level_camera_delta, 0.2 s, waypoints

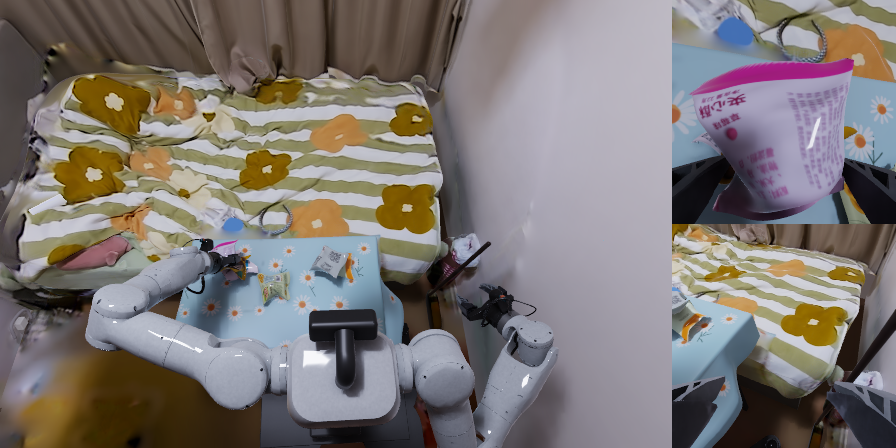R 432 1142 375, -33 58 74, 92 2 39, 79. L -359 1275 524, 21 89 41, 96 -26 6, 78. Camera 1383, 2 88 47, 100 -2 0

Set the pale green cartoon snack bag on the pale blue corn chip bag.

L497484500500500499501
